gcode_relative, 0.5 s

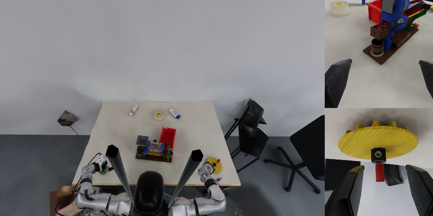R 281 -393 66, 46 -55 -70, 79 61 5, 45. L 253 273 167, 58 -75 -32, -79 -61 2, 81. Camera -49 -47 1061, 65 3 -76, 6 -100 1

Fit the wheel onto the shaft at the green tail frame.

T1 G91 G1 X0.1 Y-7.0 Z-3.2 A-2.2 B0.2 C1.5 S45.7
T2 G91 G1 X0.0 Y0.0 Z0.0 A0.0 B0.0 C0.0 S82.2
